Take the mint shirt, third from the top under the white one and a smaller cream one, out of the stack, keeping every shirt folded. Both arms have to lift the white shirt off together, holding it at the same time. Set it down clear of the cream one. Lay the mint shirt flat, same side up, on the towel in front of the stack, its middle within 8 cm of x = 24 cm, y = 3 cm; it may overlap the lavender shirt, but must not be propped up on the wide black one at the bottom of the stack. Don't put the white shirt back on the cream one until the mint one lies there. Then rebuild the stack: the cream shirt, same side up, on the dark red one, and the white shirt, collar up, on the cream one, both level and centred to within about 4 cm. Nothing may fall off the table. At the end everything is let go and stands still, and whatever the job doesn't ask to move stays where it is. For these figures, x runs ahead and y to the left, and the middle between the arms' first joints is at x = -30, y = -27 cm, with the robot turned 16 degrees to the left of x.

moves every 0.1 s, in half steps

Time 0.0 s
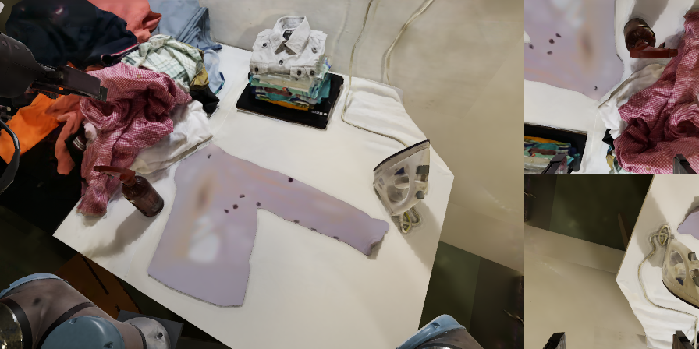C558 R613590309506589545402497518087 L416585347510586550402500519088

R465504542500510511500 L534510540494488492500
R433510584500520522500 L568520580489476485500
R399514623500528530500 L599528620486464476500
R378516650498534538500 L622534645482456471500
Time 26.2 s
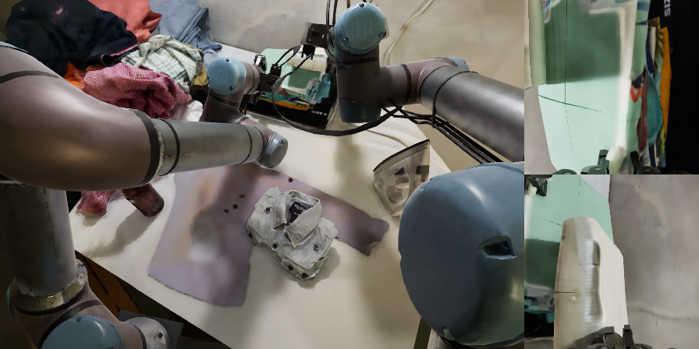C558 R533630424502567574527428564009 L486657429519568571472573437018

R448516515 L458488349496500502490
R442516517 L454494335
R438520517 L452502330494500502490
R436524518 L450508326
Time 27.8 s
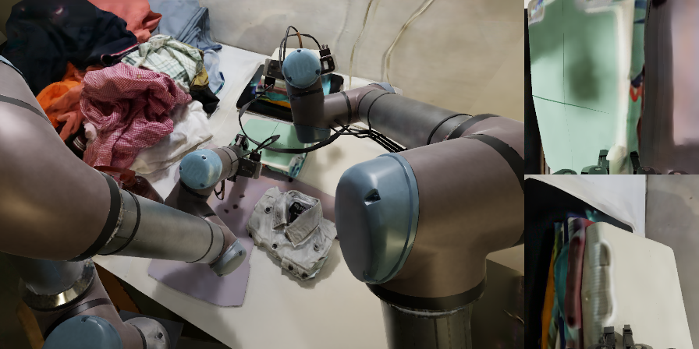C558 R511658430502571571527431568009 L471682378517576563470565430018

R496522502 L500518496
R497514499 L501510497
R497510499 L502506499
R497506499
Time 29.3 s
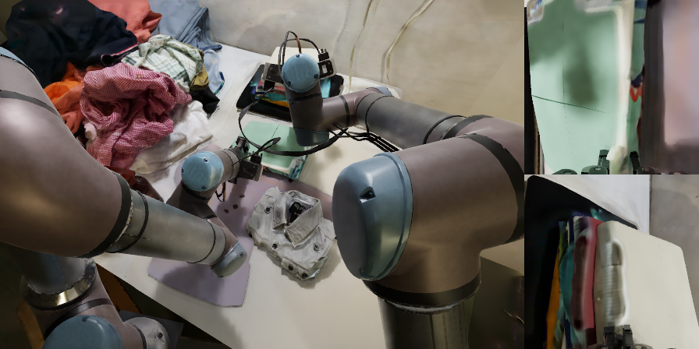C558 R510660430502571571527432568013 L471684378517576562470564429022

R500486489500500500523 L497486493500500500516
R499466472500500500514 L492468481500500500507
R500450457 L490452470
R504428436500498500500 L490428454
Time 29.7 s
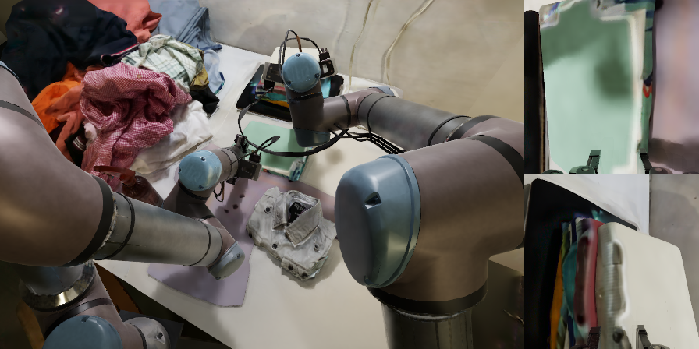C558 R510658427502571570527432568032 L471680376517576562470564430033

R509408421502496499500 L489410442498502501500
R531388412503486497500 L502394426494506502500
R551374408506476493500 L513384415491512504500
R577364408507466491500 L528378404487516505500
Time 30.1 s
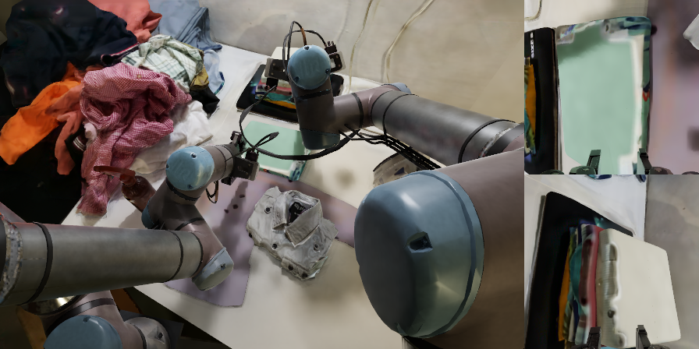C558 R513646417499570571523431569032 L471668369518577561468563429033

R595358411508458488500 L536376397485520506500
R606358411510452487500 L548384381481524508500
R615360412512450487500 L556392369480528508500
R617372411511448485500 L565414352478532509500
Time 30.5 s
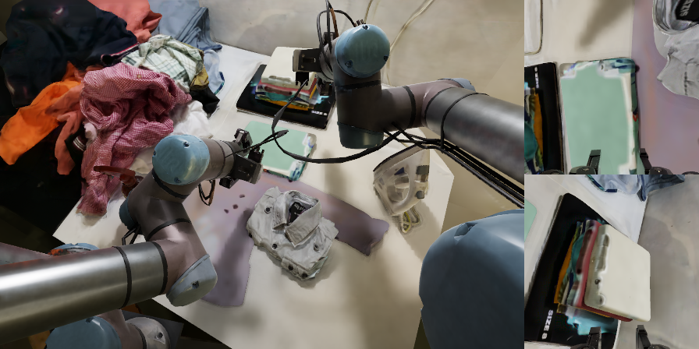C558 R525629407489568572506428569032 L477654355521582553460557428033

R617384411511448485500 L571436341476534510500
R614400414511450485500 L575460331474536511500
R610414416512452487500 L580478325472538511500
R607422419512454487500 L581492322472540511500
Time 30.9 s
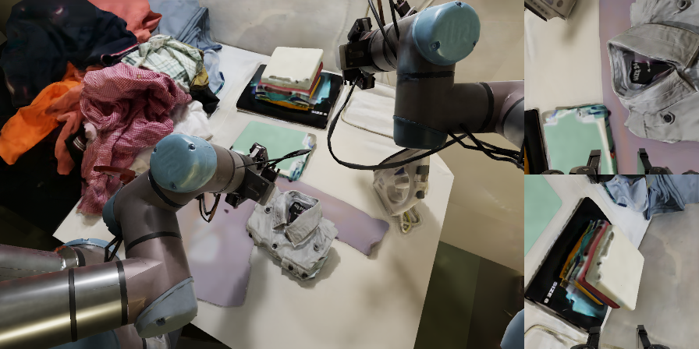C558 R539616396478566572488425565032 L486647336525588541447548430033

R604428421510454487500 L582500320470540512500
R579446440507466491500 L562502362478530509500
R552462459506476493500 L541502405485520506500
R530478477503486497500 L523502445491512504500
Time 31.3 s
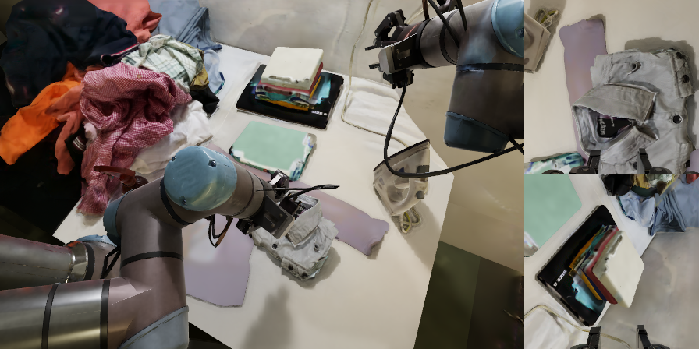C558 R549610389469565570475424560032 L495647318526592528436539433033

R514488488502492499500 L511502474496506502500
R508494494 L505502487
R505496496 L502502495
R504498498
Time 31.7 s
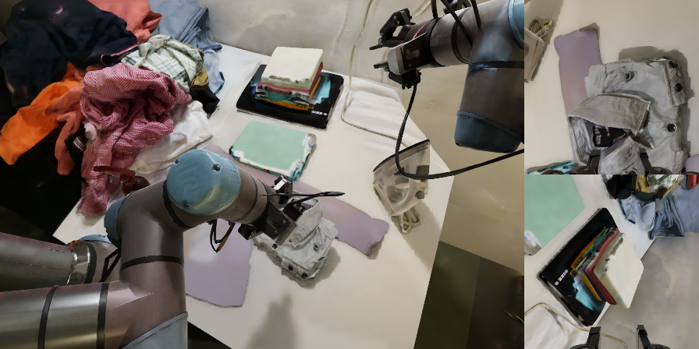C558 R550609388468565569473424559032 L496647316526593527435538434033

hold
hold
hold
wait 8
L505524511500500500511
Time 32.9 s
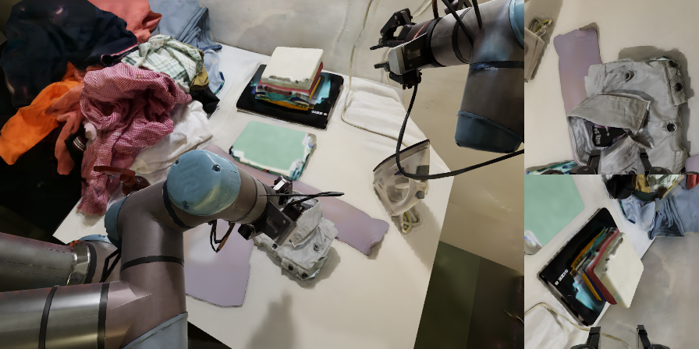C558 R551609388468565569473424559032 L495648316526593527435538434033

L509550522500498500511
L514574533498498501511
L516592539498498501510
L516594539
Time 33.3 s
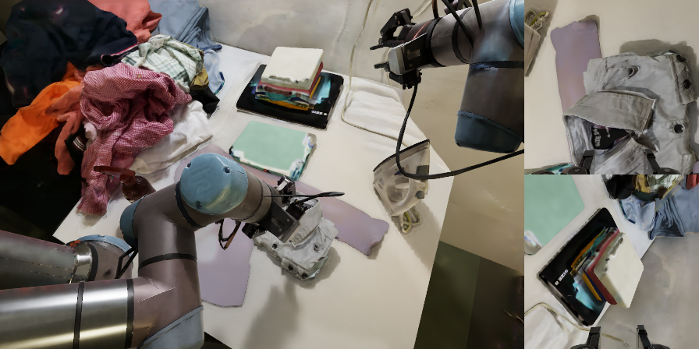C558 R551609388468565569473424559032 L497655319526593527435537434044

L515592537
L513578531
L511566526
L510554520
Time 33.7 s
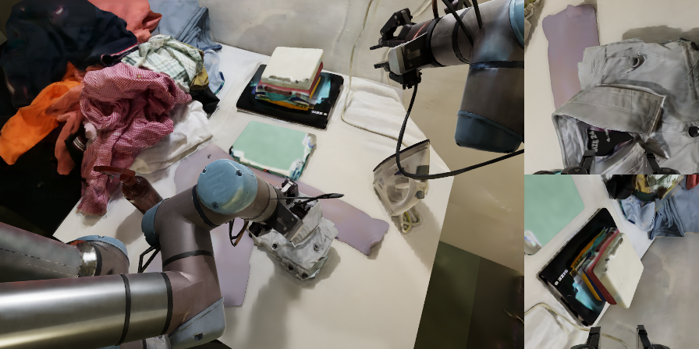C558 R551609388468565569473424559032 L499665323526593527435537433044

L511548515
L508534510
L507524506
L503514503
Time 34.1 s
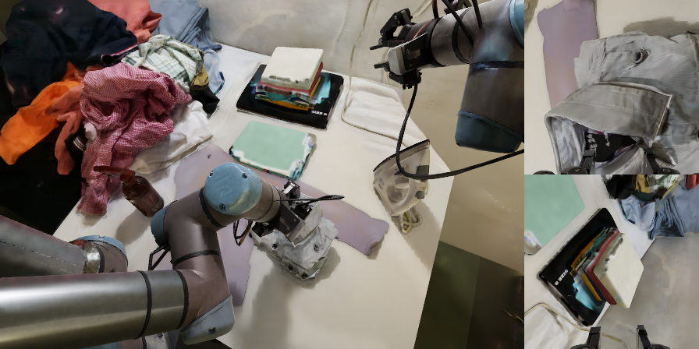C558 R551609388468565569473424559032 L500669325526593527435537433044

L503508501
hold
hold
hold
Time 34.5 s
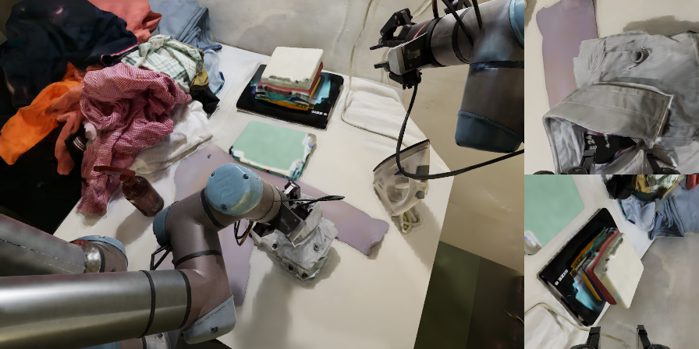C558 R551609388468565569473424559032 L500670325526593527435537433044

hold
hold
hold
L498498501500498500460
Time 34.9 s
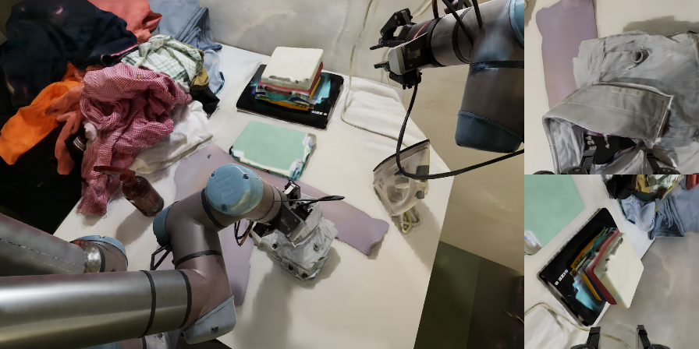C558 R551609388468565569473424559032 L500670325526593527435537433044

L498498501500498500460
L498498501500498500460
hold
L500498500500500500473
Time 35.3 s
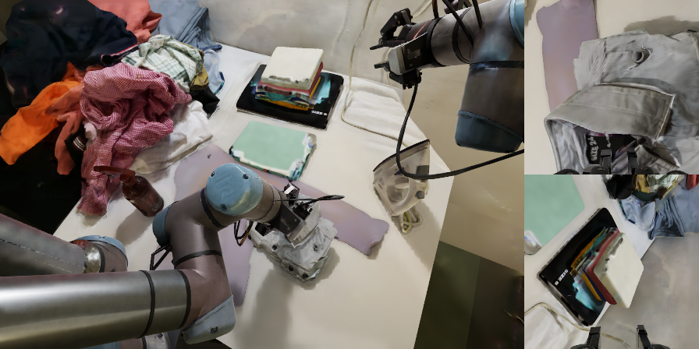C558 R551609388468565569473424559032 L500670325525593527436537433014

L500498500500500500485
L502500499500500500487
L502500499500500500488
L502500499500500500488
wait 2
L500468500
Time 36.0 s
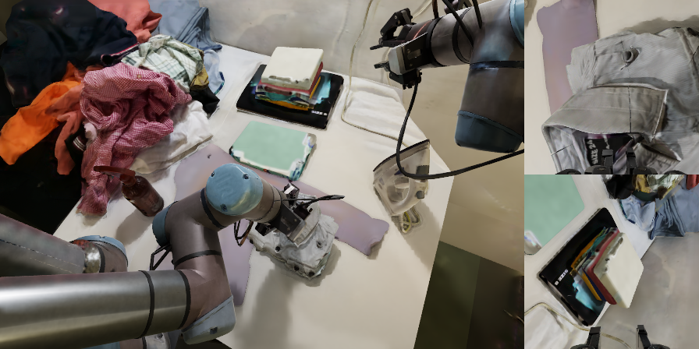C558 R551609388468565569473424559032 L500670325525593527436537433013

L500438500
L500408504
L499388509
L500380530
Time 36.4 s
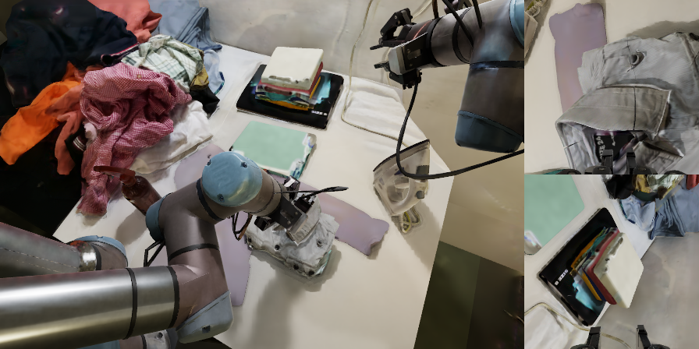C558 R551609388468565569473424559032 L500661325525593527436537433013

L502378551500498500490
L502380590500494500490
L502382622500492500490
L505386649500490500490
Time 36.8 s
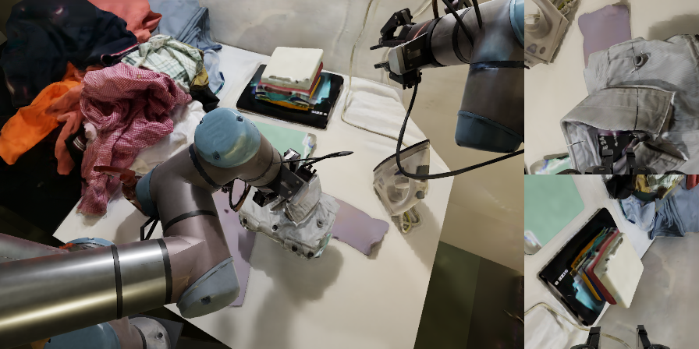C558 R551609388468565569473424559032 L501646334525593527437537432013

L504390667500490500490
L504398680500490500490
L505404686500488500490
L505414697500488500490
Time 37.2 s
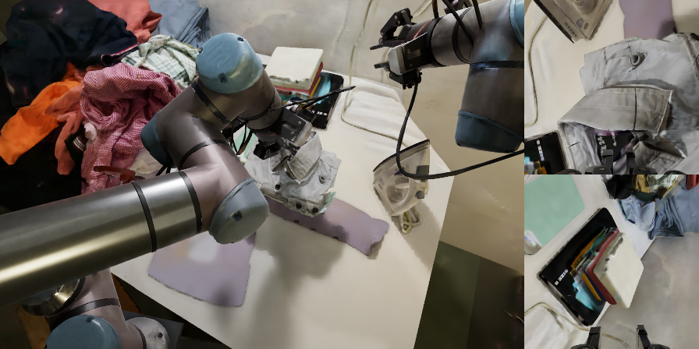C558 R551609388468565569473424559032 L502634355523593528440537429013

L504422706500486500490
L505436714500486500490
L505446718500486500490
L505454723500486500490
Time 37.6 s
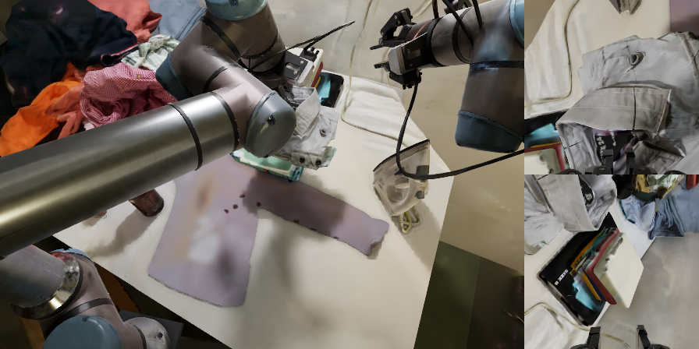C558 R551609388468565569473424559032 L503625380522593530444537425013

L505460723500486500490
L504464725500484500490
L504468725500484500490
L503478719500486500490
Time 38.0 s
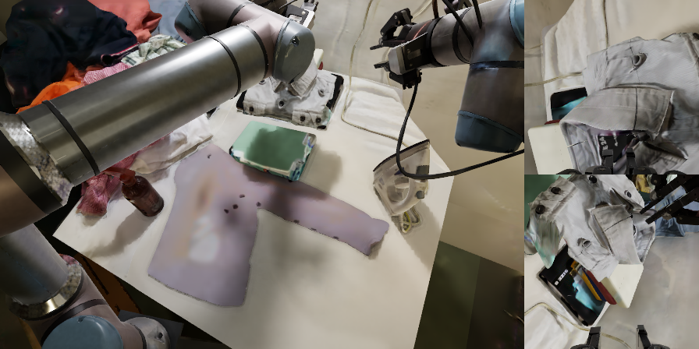C558 R551609388468565569473424559032 L504621407520593531449537422013

L505488712500486500490
L505506701500488500490
L505520690500490500490
L503534680500490500490
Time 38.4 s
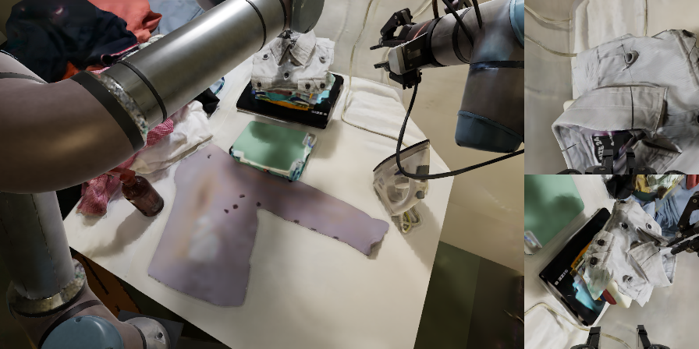C558 R551609388468565569473424559032 L505620431518593532453537420012

L504542673500492500490
L502560637500494500490
L499572604
L499576565
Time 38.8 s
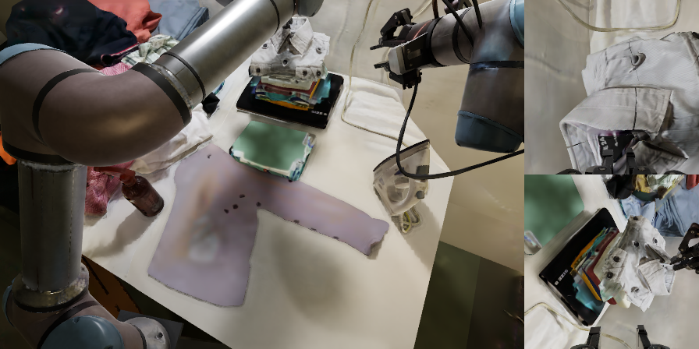C558 R551609388468565569473424559032 L506627449517593532456537418012

L498574538
L498568520
L497562510
L498550505
